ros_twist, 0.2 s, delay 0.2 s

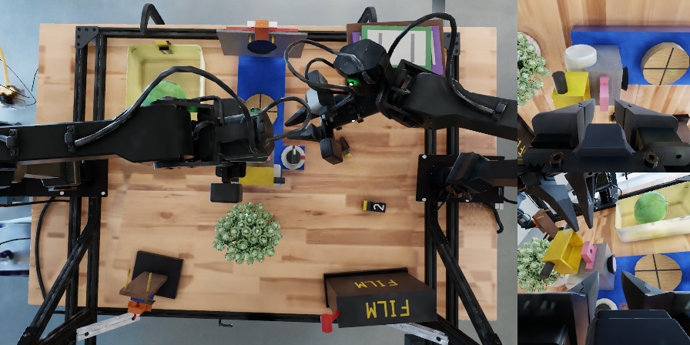R 92 -61 170, -25 80 -54, 95 10 -29, 24. L 38 38 182, 0 -30 -95, 100 -1 0, 20. Camera -14 -5 737, 3 2 -100, 2 -100 -2

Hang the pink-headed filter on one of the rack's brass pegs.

right_twist: {linear: {x: 0.000, y: 0.000, z: 0.000}, angular: {x: 0.00, y: 0.00, z: 0.00}}
right_gripper: {position: 0.024}
left_twist: {linear: {x: -0.002, y: -0.011, z: -0.037}, angular: {x: 0.00, y: 0.00, z: 0.00}}
left_gripper: {position: 0.019}
